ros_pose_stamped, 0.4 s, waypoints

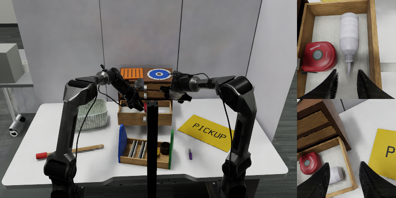R 393 -133 211, 71 -6 -70, -32 -92 -25, 40. L 421 24 141, 5 -58 -81, -99 6 -10, 25. Camera -657 28 870, 84 -3 -54, -4 -100 0
right_pose: {position: {x: 0.3932, y: -0.1329, z: 0.2105}, orientation: {x: -0.900, y: 0.197, z: -0.384, w: 0.052}}
right_gripper: {position: 0.0398}
left_pose: {position: {x: 0.4207, y: 0.0239, z: 0.1414}, orientation: {x: 0.643, y: -0.702, z: 0.241, w: 0.186}}
left_gripper: {position: 0.0249}

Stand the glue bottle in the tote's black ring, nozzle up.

right_pose: {position: {x: 0.3933, y: -0.1330, z: 0.2108}, orientation: {x: -0.900, y: 0.197, z: -0.385, w: 0.052}}
right_gripper: {position: 0.0402}
left_pose: {position: {x: 0.4206, y: -0.0032, z: 0.1024}, orientation: {x: 0.641, y: -0.705, z: 0.237, w: 0.188}}
left_gripper: {position: 0.0247}
